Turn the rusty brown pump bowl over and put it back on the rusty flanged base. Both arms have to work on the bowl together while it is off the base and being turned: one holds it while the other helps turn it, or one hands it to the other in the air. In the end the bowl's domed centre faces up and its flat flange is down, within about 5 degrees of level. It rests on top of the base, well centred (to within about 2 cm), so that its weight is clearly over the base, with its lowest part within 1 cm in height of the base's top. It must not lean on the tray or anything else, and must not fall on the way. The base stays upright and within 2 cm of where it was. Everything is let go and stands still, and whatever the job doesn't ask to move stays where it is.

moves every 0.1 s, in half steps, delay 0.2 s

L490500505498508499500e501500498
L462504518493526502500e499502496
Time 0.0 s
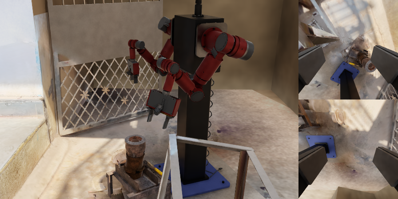C520 R469667822504600502467499594078e511641842 L505655602472595488417482553078e558631649

L428510540487550502500e501504492
L407520569481572500500e500504487
L397534597477590500500e500506487
L404550627477602498500e501506485
L424570653478606496500e501504485
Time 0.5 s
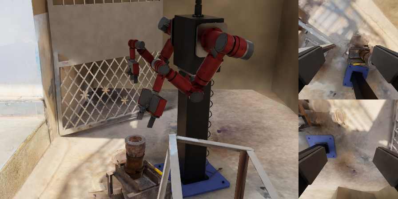C520 R469667822504600502467499594078e511641842 L487658614465593491451490587078e558632647

L453588666479608494500e503506486
L488606670482606491500e501504485
L520614658484598490500e502506488
L548616634487588489500e503506492
L564610608489576490500e505506493
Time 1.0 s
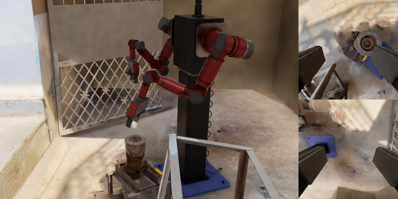C520 R469667822504600502467499594078e511641842 L473681659469595510550508586078e559633643

L565596579493560491500e505506493
L557572550494542492500e504504495
L536542524496524494500e503502499
L513514507498508499500e503502499
hold
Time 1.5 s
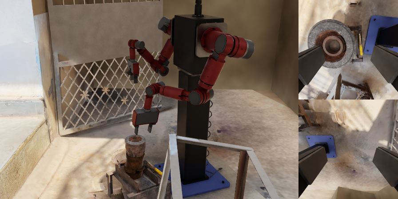C520 R469667822504600502467499594078e511641842 L487705683484597516590507543078e560634642

hold
hold
hold
R500500500500500500491 L498508499500500500483
R500500500500500500492 L498516499500500500483
L499514497501502498494
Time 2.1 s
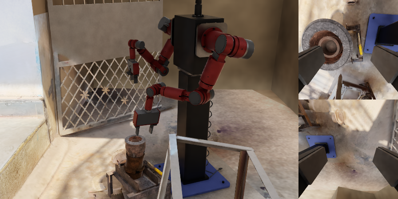C520 R469667822504600502467499594075e511641843 L488707683485597516591507542072e560634642

R500500500500500500491e491490537 L499512497501502498482
R500500500500500500491e488488545 L496512499500500500482e505504517
R499500510 L498512499500500500494e506504519
L501510504
R501500496500500500491 L499510502500500500490
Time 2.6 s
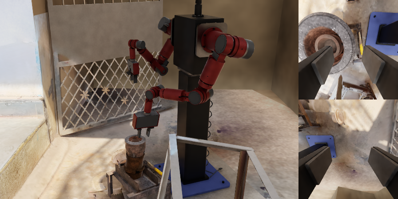C520 R469667823504600502467499594062e510640847 L488711682485598516591507541047e560634644

R501500498500500500491e489488536 L497510501500500500491
Re488486538 L497508501
R500500506 L499506502
hold
R501500496498500499491 L500504500500500500494
